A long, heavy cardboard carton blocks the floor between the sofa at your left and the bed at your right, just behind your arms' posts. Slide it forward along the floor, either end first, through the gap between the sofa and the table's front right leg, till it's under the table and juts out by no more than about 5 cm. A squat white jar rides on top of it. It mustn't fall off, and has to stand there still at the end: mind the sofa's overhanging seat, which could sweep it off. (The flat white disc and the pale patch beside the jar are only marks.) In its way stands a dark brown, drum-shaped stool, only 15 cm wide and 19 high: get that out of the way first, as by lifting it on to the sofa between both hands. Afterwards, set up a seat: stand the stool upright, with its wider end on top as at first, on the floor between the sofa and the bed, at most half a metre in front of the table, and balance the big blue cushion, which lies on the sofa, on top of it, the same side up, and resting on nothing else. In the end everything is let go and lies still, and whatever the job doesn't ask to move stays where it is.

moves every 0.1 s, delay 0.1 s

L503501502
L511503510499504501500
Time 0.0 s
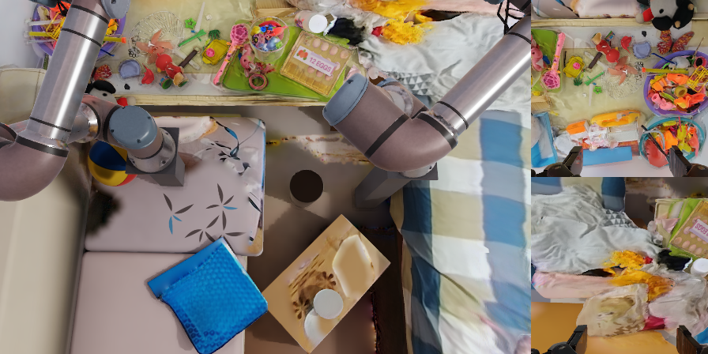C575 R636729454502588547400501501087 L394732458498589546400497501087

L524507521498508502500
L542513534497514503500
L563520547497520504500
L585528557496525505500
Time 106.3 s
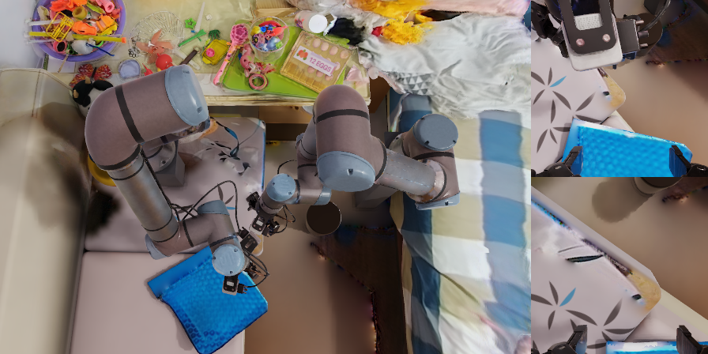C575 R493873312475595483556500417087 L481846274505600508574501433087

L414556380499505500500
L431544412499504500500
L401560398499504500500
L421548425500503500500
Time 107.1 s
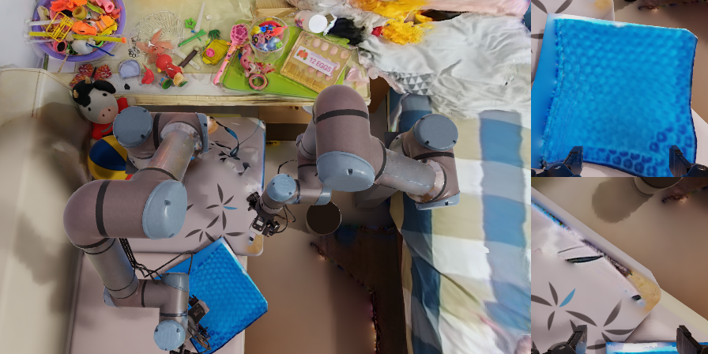C575 R493873312475595483556499417087 L442871228506600506569501428087

L413551459500503500500
L426543469
L445533479
L464522487
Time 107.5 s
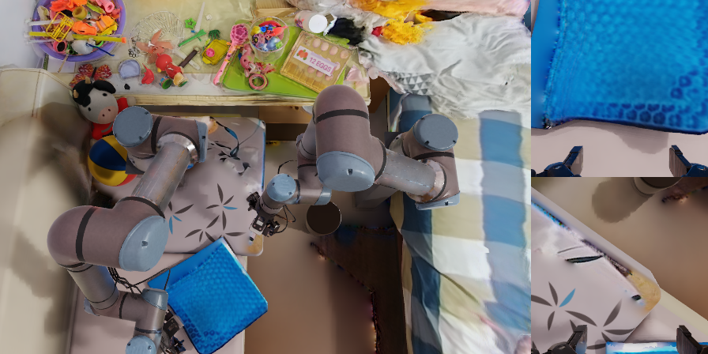C575 R493873312475595482556499417087 L422882218506600506567501426087

L480512494
L490507497
L495503499
L498502499
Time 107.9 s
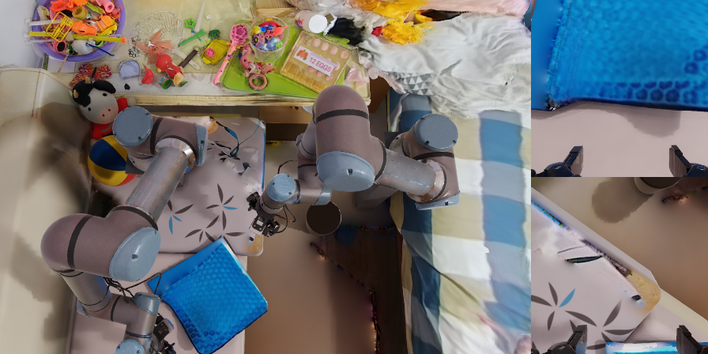C575 R493873312475595482556499417087 L415886216506600506567501426087

hold
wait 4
R495504489
R486513459
R478526420
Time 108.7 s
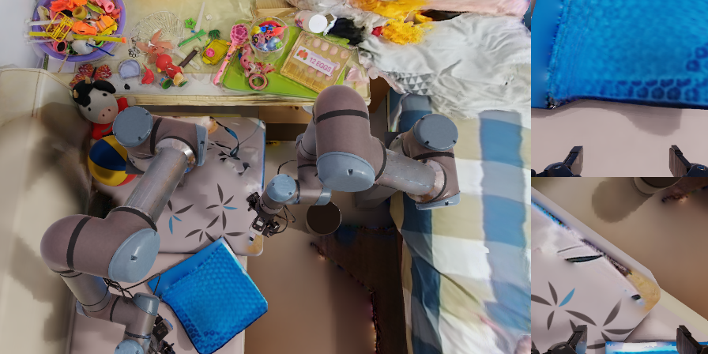C575 R492874311475595482556499417087 L415887215506600506567501426087

R476538382
R482533397
R489534388
R496528405
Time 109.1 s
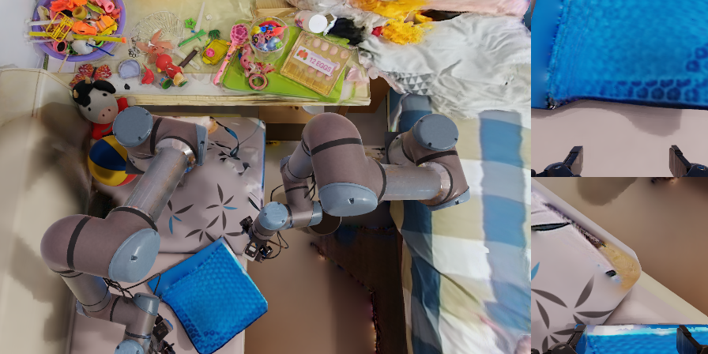C575 R487880289475595482556499417087 L415887216506600506567501426087

R499521430
R501514455
R501508476
R501504489
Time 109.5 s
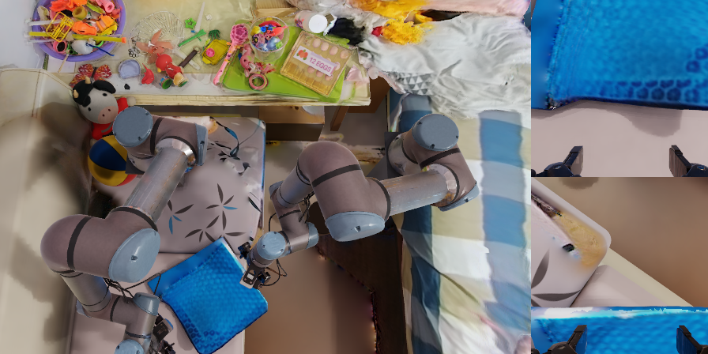C575 R486886270475595482556499417087 L415887216506600506567501426087

R501503495
R501502498
hold
hold
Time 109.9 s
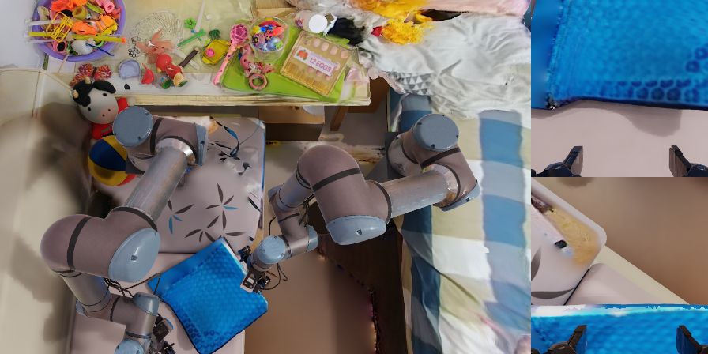C575 R486886268475595482556499417087 L415887216506600506567501426087

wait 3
R500503501 L500504500
R499507501 L500508500
R499511500 L501511501
R499513500 L501515501
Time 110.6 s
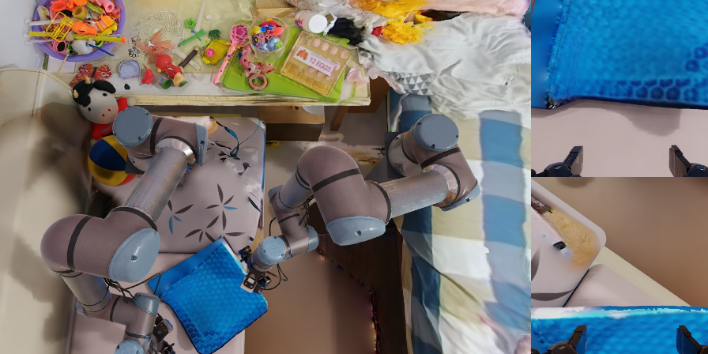C575 R486887268475595483556499417087 L415887215506600506567500426087

R498514499 L501517501
R499513499 L501516501
R499513499 L502516501
R499513499 L502515501
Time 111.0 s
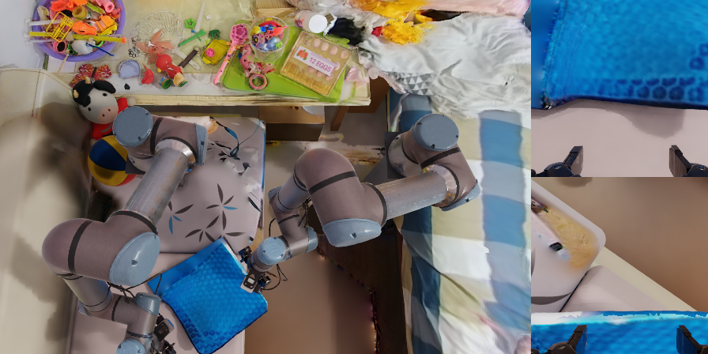C575 R486891268475595483556499417087 L415890215506600506567500426087

R499513499 L502515501
R499513498 L502516501
R499513498 L502516501
R499513498 L502516501
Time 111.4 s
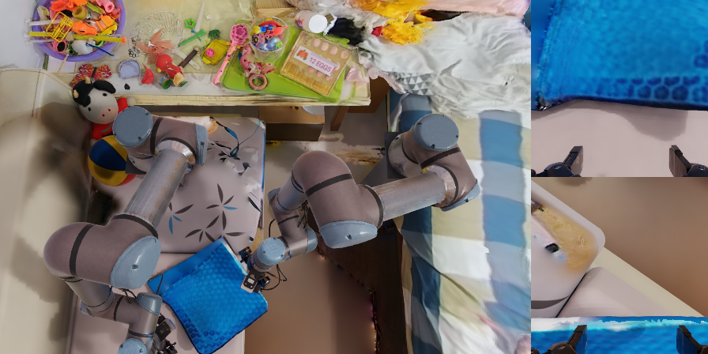C575 R486894268475595483556499417087 L415893215506600506567500426087

R499513498 L502516501
R499513499 L502516501
R499513499 L502516502
R499513499 L501516502
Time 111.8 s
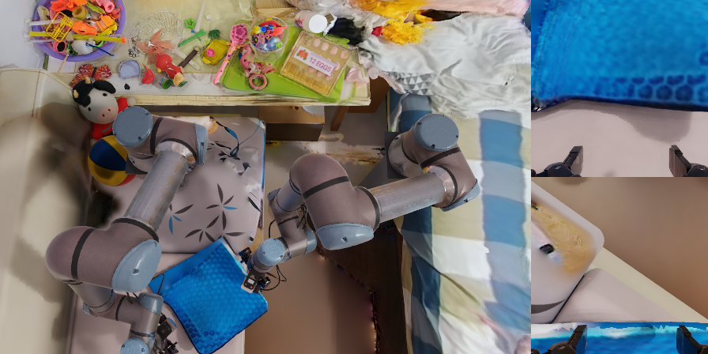C575 R486897268475595483556499417087 L415897215506600506567500426087

R499513499 L501516502
R499513499 L501515501
R499513499 L501515501
R499513499 L501516501
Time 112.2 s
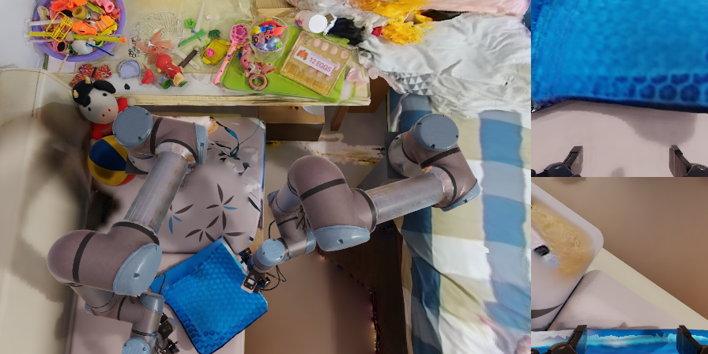C575 R486900268475595483556499417087 L415900216506600506567500426087

R499513499 L501516501
R499514499 L501516502
R498513498 L502516502
R498513498 L503515503
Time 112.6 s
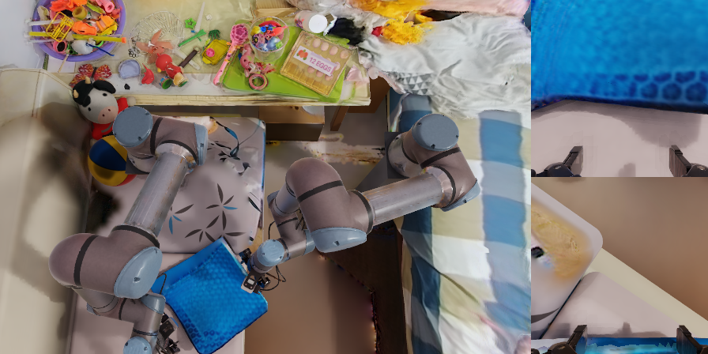C575 R486904268475595483556499417087 L415903215506600506567500426087

R497512497 L504515504
R496512497 L505514504
R496509497 L504511504
R495508496 L505510505
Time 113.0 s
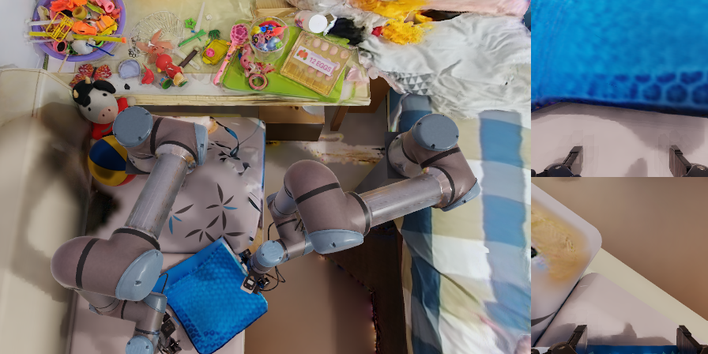C575 R485907267475595483556499417087 L416906216506600506567500426087

R495506496 L505509505
R495506496 L505508505
R495504496 L506507506
R494503496 L506506507
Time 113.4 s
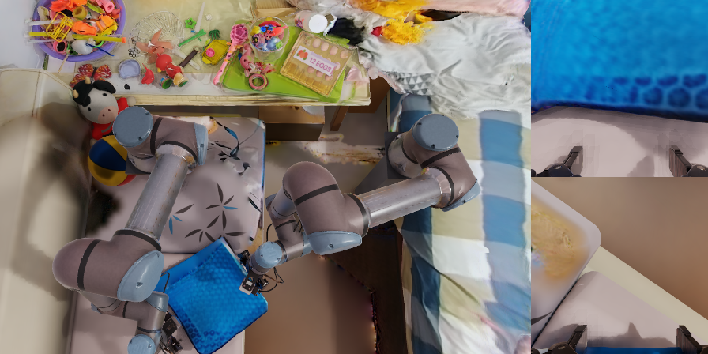C575 R484908266475595483556499417087 L417908217506600506567500426087

R494502496 L506504507
R495501496 L506503507
R495500496 L505503506
R496500496 L505503506
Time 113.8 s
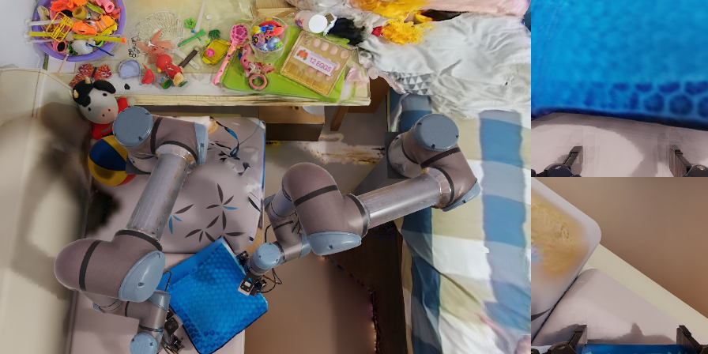C575 R483909266475595483556499417087 L418909218506600506567500426087

R496500497 L505502505
R496500497 L505502505
R497500497 L504502505
R497500497 L504502504
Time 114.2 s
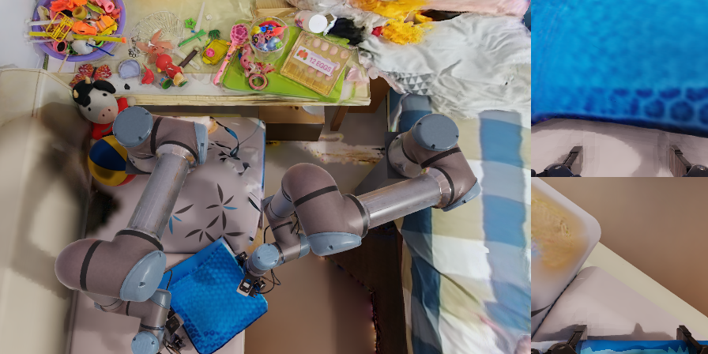C575 R482909265475595483556499417087 L419909219506600506567500426087

R497500497 L504501504
R496500497 L504501504
R496499497 L504501504
R496499497 L503501503
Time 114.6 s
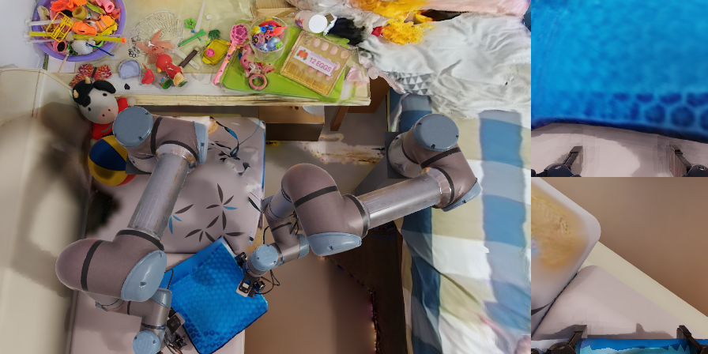C575 R481909265475595483556499417087 L420909219506600506567501426087

R496499497 L503501503
R496499497 L503500503
R496499496 L504500503
R495499496 L504500503
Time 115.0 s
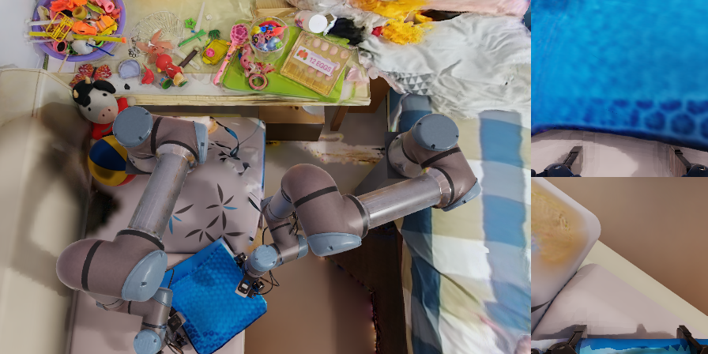C575 R480909264475595483556499417087 L420909220506600506567501426087

R496499497 L503500503
R497499497 L503500502
R497499498 L502500502
R498498498 L502500502
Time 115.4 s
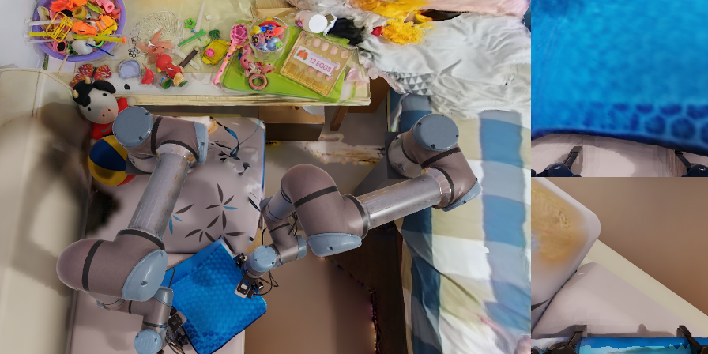C575 R480909264475595483556499417088 L421909220506600506567501426087

R498498498 L502501501
R498498498 L502501501
R498498498 L502501501
R498498498 L502501501
R497498498 L502501502
R496498497 L503501502
R496491497 L503493502
R496483497 L503486502
R497476497 L502478503
R496469498 L502474502
R496473498 L502479502
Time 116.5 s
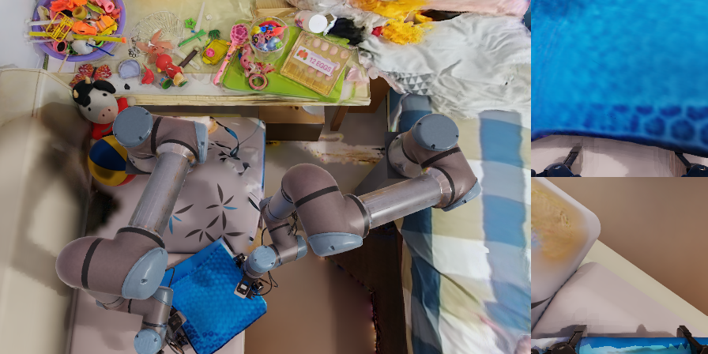C575 R480908264476596483556499417088 L421906220506600506567500426087

R496480498 L502486502
R496486498 L502492502
R496490498 L502496502
R496493498 L502499502
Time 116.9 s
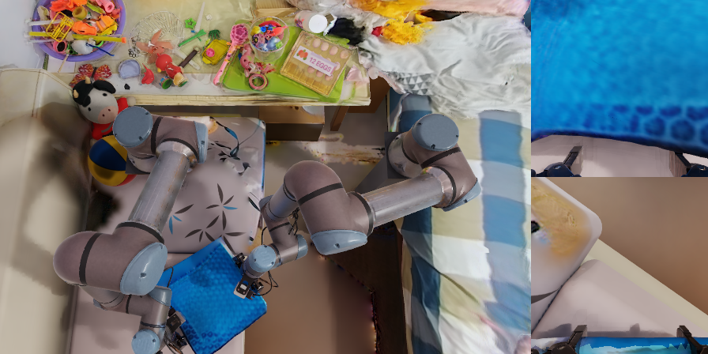C575 R480903264476596483556499417088 L421902220506600506567500426087

R496494498 L502500502
R496494498 L502500502
R496495498 L502500502
R500495503500499502500 L508500504500499499500
R503495507500497502500 L513500506500497499500
R505494511500496502500 L519500508500496499500
R506494515499495502500 L523500509500495499500
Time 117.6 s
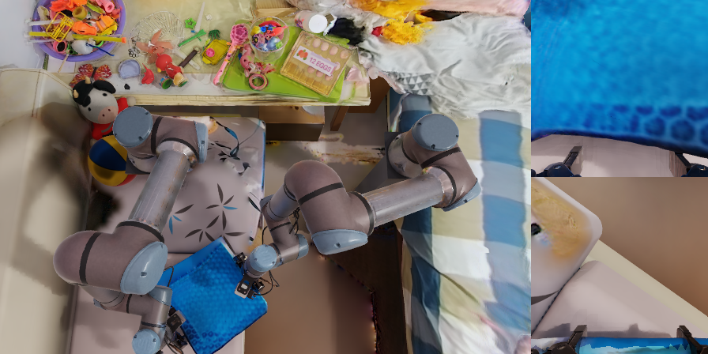C575 R481903264476596483556500417088 L422901221506600506567500426087

R507494516499495501500 L525501510500494500500
R508494517499494501500 L526501510500494500500
R508494517499494501500 L526501510501494500500
R508494517499494501500 L526501511501494500500
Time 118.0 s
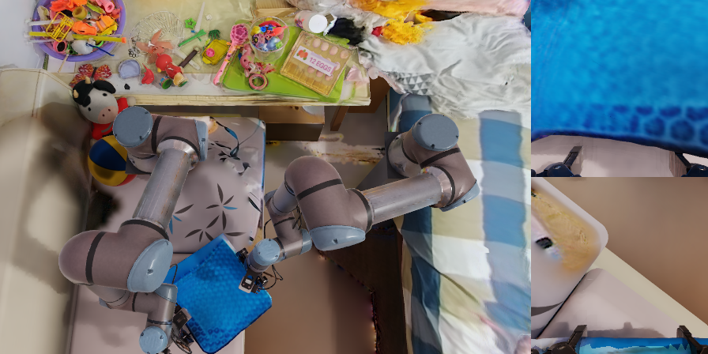C575 R484903269477596482560500420088 L427901222506600505571500429087

R505494513499495502500 L522501510501495500500
R505494513499495502500 L522500510501495499500
R505493513499495502500 L522500510501495499500
R506493515499494502500 L523500510501494499500
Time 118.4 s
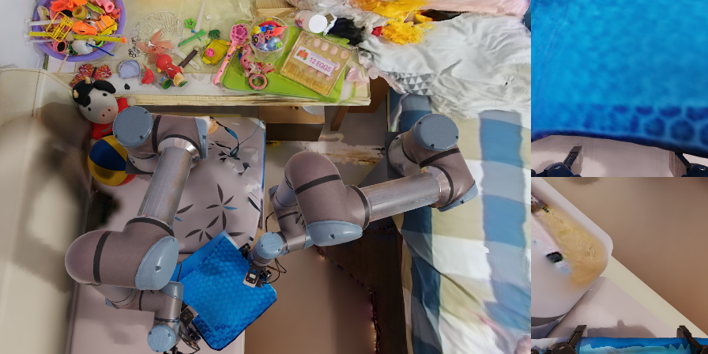C575 R487903273478596481563500423088 L432901224505600506574500432087

R507493516499494501500 L525501511501494499500
R507494516499494501500 L526501511501494500500
R508494516499494501500 L526501511500494500500
R508494516499494501500 L526501512500494500500
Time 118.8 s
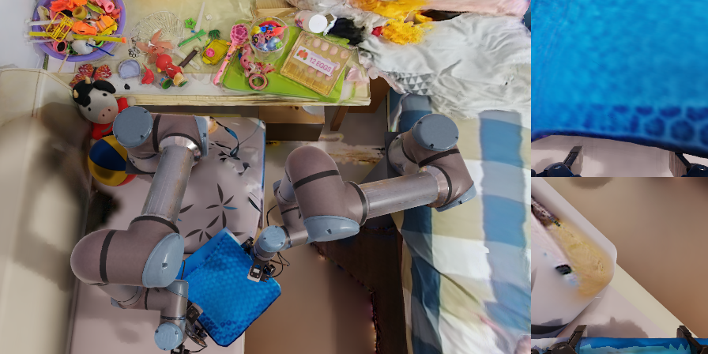C575 R490903277479596480567500426088 L437901226505600506577500436087

R507494516499494502500 L526501512500494500500
R507494516499494502500 L526501512501494500500
R507494516499494502500 L526501512501494499500
R507494515499494502500 L526501512501494499500
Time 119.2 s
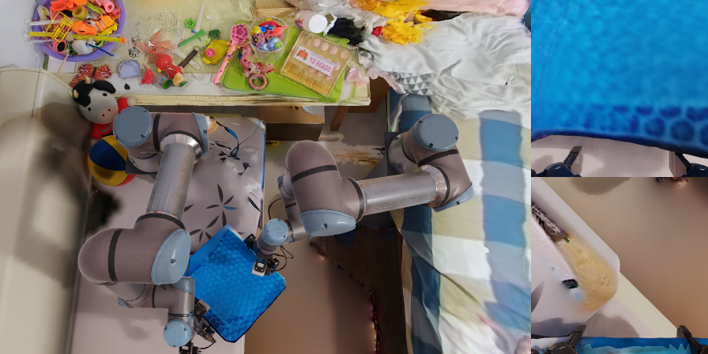C575 R493903281480596479571499429088 L443901228505600506580500440087

R506494516499494502500 L525501512501494499500
R507494515499494501500 L526500512501494499500
R507494515499494501500 L526500512501493500500
R507494516499494501500 L526500512501493500500
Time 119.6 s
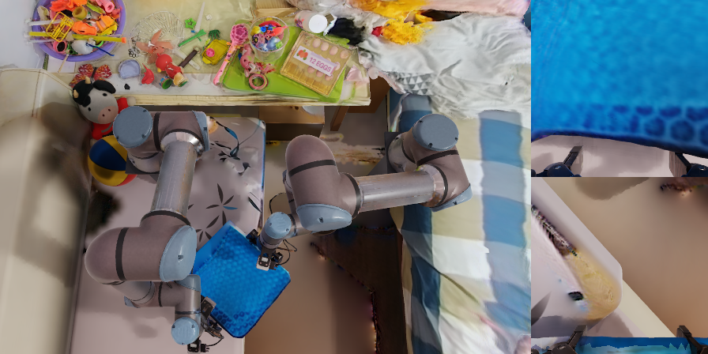C575 R496903286480596478574500433088 L449901230505600507583500444087

R507495515499494501500 L525501512501494500500
R507495515499494502500 L525501513501494500500
R506495515499494502500 L525501513501494500500
R506495515499494502500 L525501513501494500500
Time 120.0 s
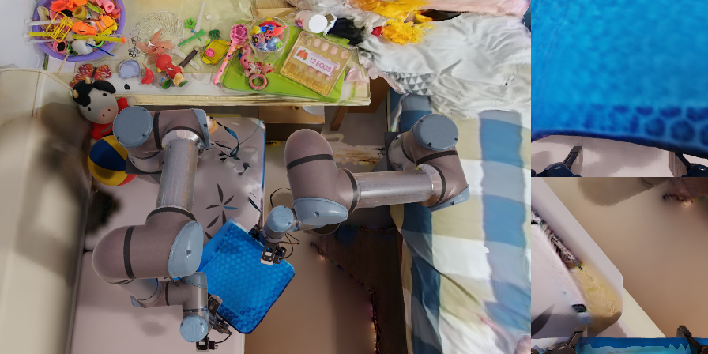C575 R499902290482596477577499436088 L454901232504600507585500448087

R506495515499494502500 L525501513501494500500
R506495515499494501500 L525501513501494500500
R506494514499494501500 L525501513501494500500
R507494514499494501500 L525501513501494499500
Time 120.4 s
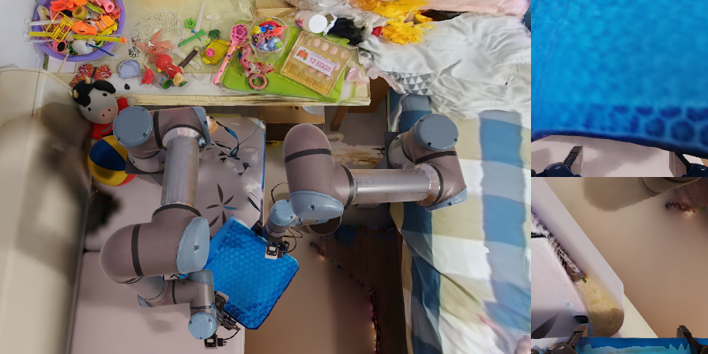C575 R501902294483596476580499440088 L460901234504600507588500452087

R507494514499494501500 L525501513501494499500
R506495514499494502500 L525501513501494499500
R506495514499494502500 L525501513501494500500
R506496514499494502500 L525501513501494500500
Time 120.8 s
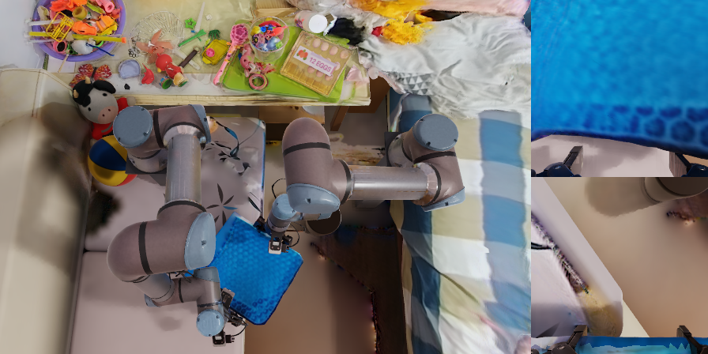C575 R504902298484596475583499444088 L465901236503600507590500456087

R506496514499494501500 L525501513501494500500
R507496514499495501500 L525501513501494500500
R507496514499495501500 L525501513501494500500
R507496514499495501500 L525501514501494500500
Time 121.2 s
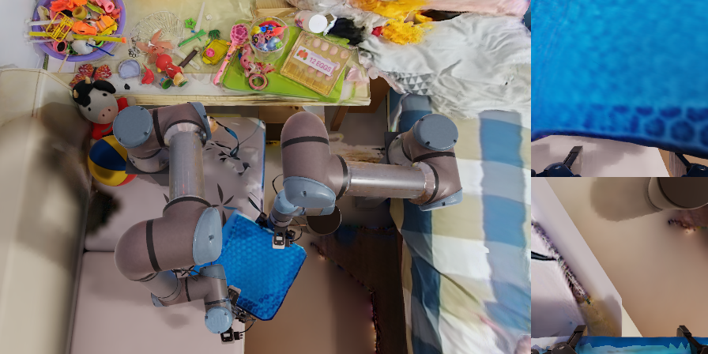C575 R507902302485596475585499448088 L471901238503600507592500461087

R506496513499494501500 L524501514501494500500
R506496513499494502500 L524501514501495500500
R506496513499494502500 L524501514501495500500
R506496513499494502500 L524501514501495500500
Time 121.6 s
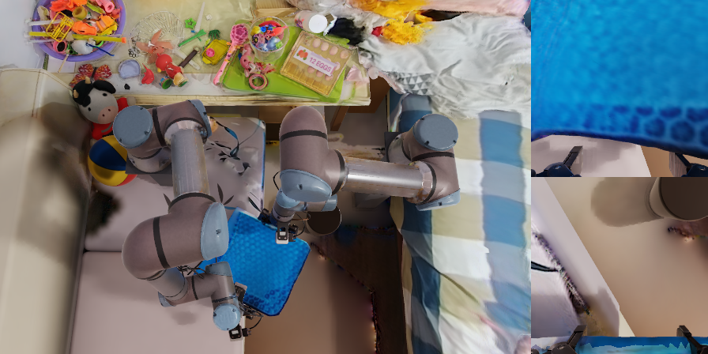C575 R509902306486596474588499452088 L476900240503600507594500465087

R506496513499494501500 L524501514501494500500
R507496513499494501500 L525502515501494500500
R507496513499494501500 L525502515501494500500
R507496513499494501500 L524502515501494500500
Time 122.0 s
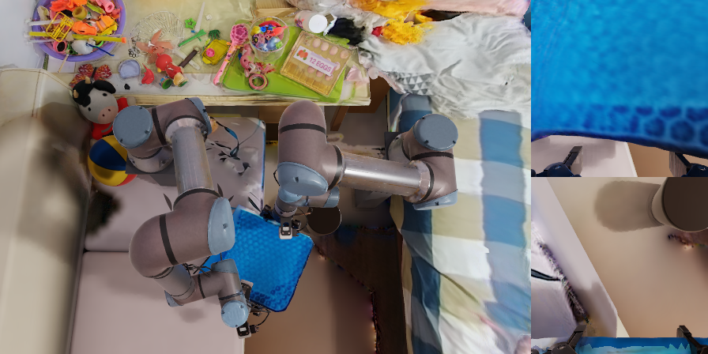C575 R512902310488596473590499456088 L482900243502600507595500469087

R506496513499495501500 L523502515501494500500
R506496512499495501500 L523502515501494500500
R506496512499495501500 L523503515501495500500
R506496512499495501500 L523503516501495500500
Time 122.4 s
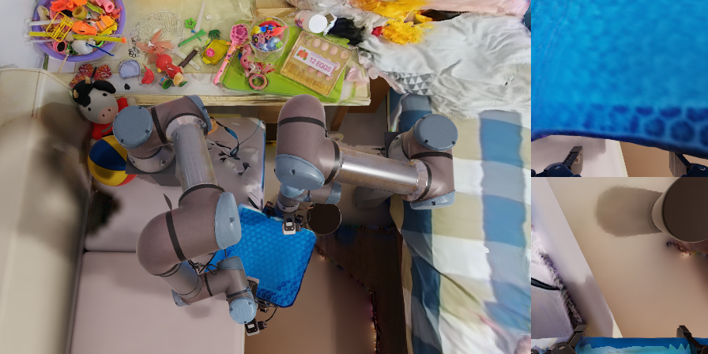C575 R514901313489596473592499460088 L487900245502600507596500474087

R506496512499494501500 L523503516502495500500
R506496513499494502500 L523503516502495500500
R506497513499494502500 L523503516502494500500
R506497513499494501500 L524503516502494500500
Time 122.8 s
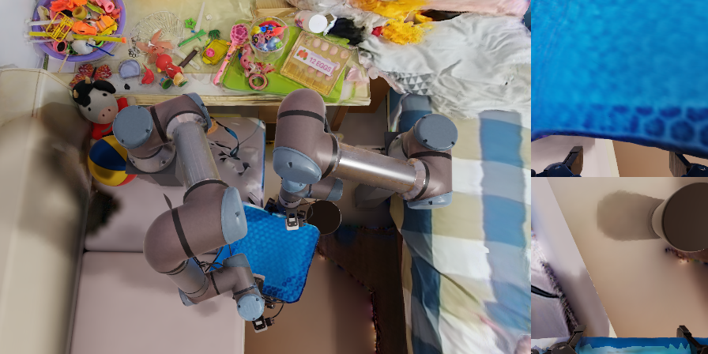C575 R516901317490595472593499464088 L493900247502600507597500478087

R506497512499495501500 L524503516501494500500
R507498512499495501500 L524503516501494500500
R507498511499495501500 L523503517501495500500
R507498512499495501500 L523503517501495500500
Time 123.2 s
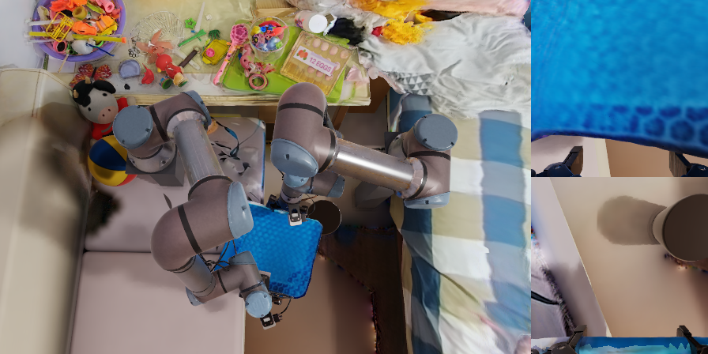C575 R518901320491595472595500468088 L498900250501600507598500482087

R507498512499494501500 L523503517501495500500
R507498512499494501500 L523503517501495500500
R508498511499494501500 L523503517502494500500
R508498511499495500500 L523503517502494500500
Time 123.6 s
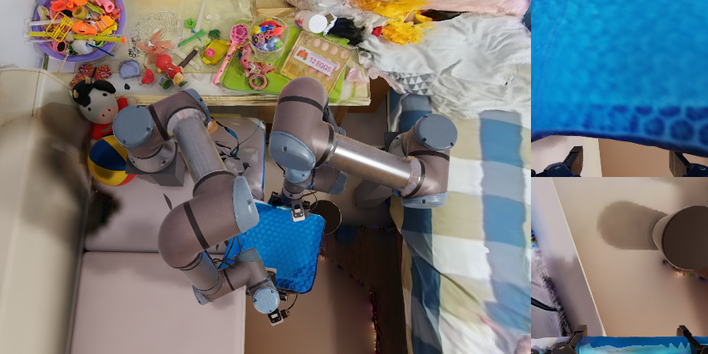C575 R520901324492595471596500473088 L504900252501600507599500486087

R508498511499495500500 L522503517502494500500
R508499511499495500500 L522504517502494500500
R508499511499495500500 L522504517501495500500
R507499511499495501500 L522505517501495500500
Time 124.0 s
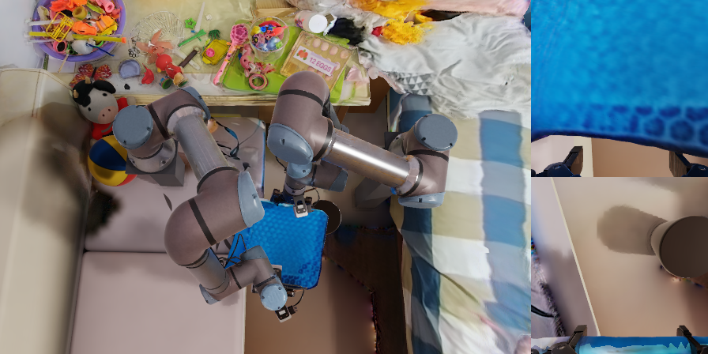C575 R523901327494595471597500477088 L509900255501600508600500491087

R508499511499495501500 L522505517501495500500
R508500511499494501500 L523505517501495500500
R508500511499494501500 L523505518501494501500
R508500510499494500500 L522505518502494501500
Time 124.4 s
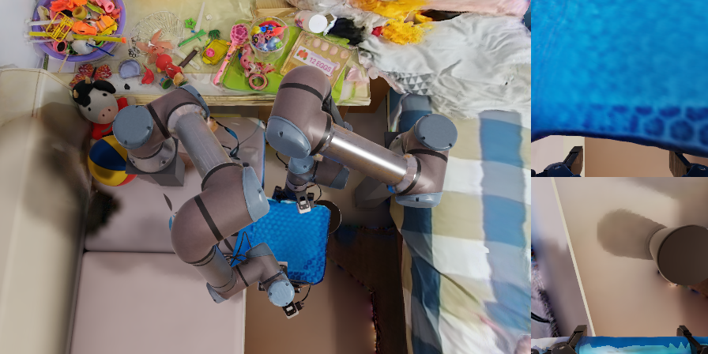C575 R525901330495595470598500481088 L514900257501600507600500495087

R508500510499495500500 L522505518502494501500
R508501510499495500500 L521505518502495500500
R508501510499495500500 L521506518502495500500
R508501510499495500500 L521506518501495500500
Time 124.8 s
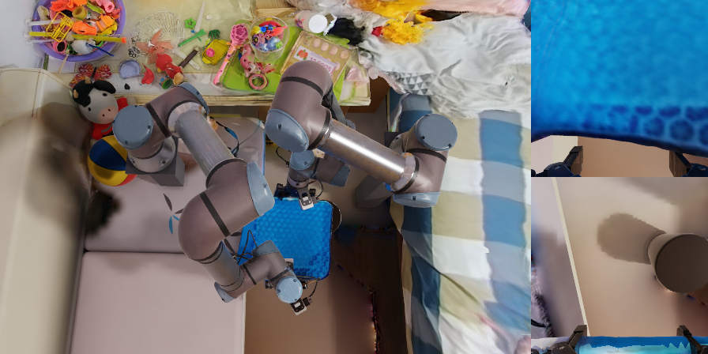C575 R527901333496595470599500486088 L520900260500600507600500500087

R509502510499495500500 L522506519501495500500
R509502510499495500500 L522506519501494500500
R509502510499495500500 L522506519502494500500
R509502510499495500500 L522507519502494501500
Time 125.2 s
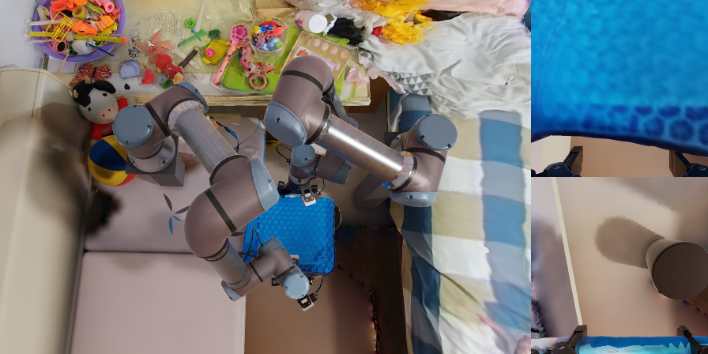C575 R529902336497595470599500490088 L525901263500600507600500504087

R509501510499495500500 L521507519502495501500
R509501510499495500500 L521507519502495501500
R509502509499495500500 L521506519501495501500
R509502509499495500500 L521506519501495500500
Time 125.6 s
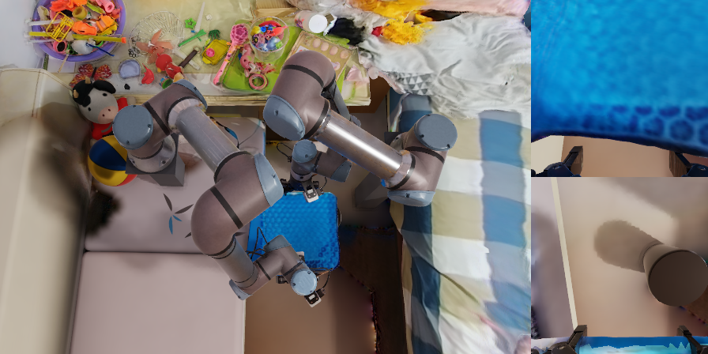C575 R531902339499595470600500494088 L530901266499600508600500508087

R509502509499495500500 L521506519501495500500
R509502509499495500500 L521507519501495500500
R509502509499495500500 L521507520502494500500
R510502509499495500500 L521507520502494501500
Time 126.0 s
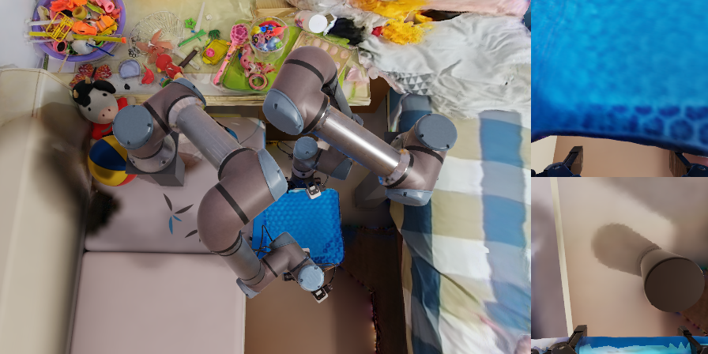C575 R533903342500595470600500498088 L535902268499600507599500512087

R510502509499495500500 L520507520502494501500
R510502508499495500500 L520506520502495501500
R510502508499495500500 L520507520502495501500
R510502508499495500500 L520507520501495501500
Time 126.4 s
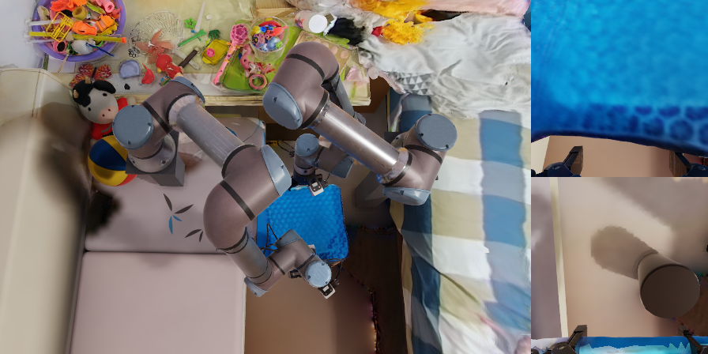C575 R535904344501595470600500502088 L540903271499600507599500517087

R510502508499495500500 L520507520501495500500
R510502508499495500500 L520507520501494500500
R510502508499495500500 L520507520501494500500
R510502508499495500500 L520507520502494501500
